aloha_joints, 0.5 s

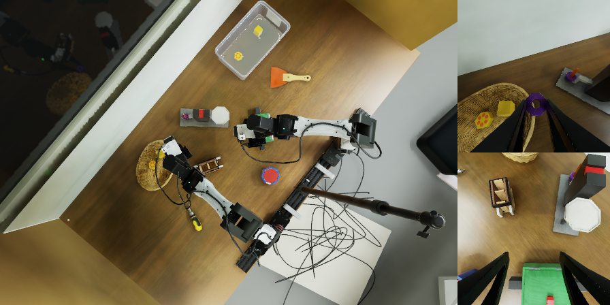R joints 31 97 70 -29 -9 -13, 356 5 147, 38 42 -82, 74 -67 0, 69. L joints 1 119 81 -1 15 14, 564 225 127, 76 -24 -61, -32 -95 -2, 27. Camera 314 157 1424, 4 -5 -100, -77 -64 0
[0.021, 2.080, 1.419, -0.026, 0.262, 0.244, 0.29, 0.543, 1.701, 1.225, -0.498, -0.158, -0.231, 0.74]

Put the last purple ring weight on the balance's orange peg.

[-0.043, 2.328, 1.863, -0.323, 0.580, 0.575, 0.00, 0.543, 1.701, 1.225, -0.498, -0.158, -0.231, 0.75]
